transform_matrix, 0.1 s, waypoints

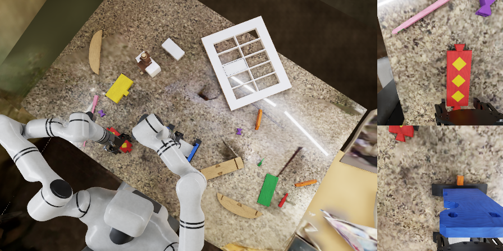R 311 1 76, 0 -26 -97, 100 2 -1, 57. L 195 205 30, -5 -25 -97, 98 -21 0, 61. Camera 292 -54 1163, 10 5 -99, 48 -88 1
right matrix: -0.020 1.000 -0.005 0.311 0.966 0.018 -0.257 0.001 -0.257 -0.010 -0.966 0.076; gripper: 0.057
left matrix: 0.207 0.977 -0.053 0.195 0.944 -0.214 -0.250 0.205 -0.256 0.002 -0.967 0.030; gripper: 0.061

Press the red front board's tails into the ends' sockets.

right matrix: -0.011 1.000 -0.006 0.312 0.966 0.009 -0.257 0.001 -0.257 -0.009 -0.966 0.075
left matrix: 0.206 0.977 -0.055 0.194 0.944 -0.213 -0.251 0.202 -0.257 0.000 -0.966 0.020; gripper: 0.062
